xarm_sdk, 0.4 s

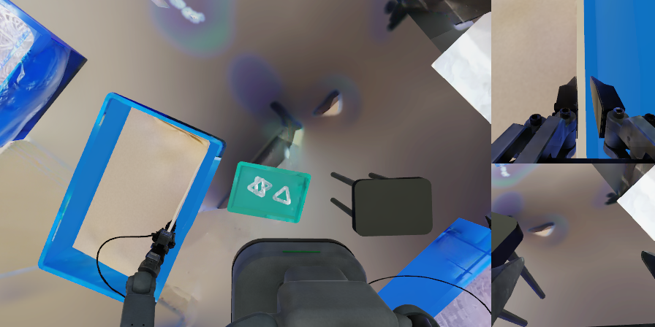R 295 -584 542, 73 38 -57, 46 -89 0, 101. L 177 527 232, 57 -26 -78, -40 -92 1, 12. Camera 548 275 1615, -10 -3 -99, 0 -100 3
right.set_servo_cartesian([295.1, -583.5, 541.8, -179.8, -55.5, 27.0])
right.set_gripper_position(850)
left.set_servo_cartesian([177.4, 527.2, 232.2, 179.4, -38.8, -23.2])
left.set_gripper_position(104)

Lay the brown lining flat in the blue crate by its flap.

left.set_servo_cartesian([175.3, 527.6, 195.7, 179.1, -38.5, -23.2])
left.set_gripper_position(0)
